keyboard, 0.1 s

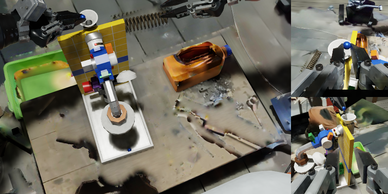R 43 597 445, -91 42 -6, -6 0 100, 24. L -140 607 433, 75 45 49, 54 2 -84, 11. Camera 984, 0 92 38, 100 0 0

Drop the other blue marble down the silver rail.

L> d1 f1 w2 l1 x11
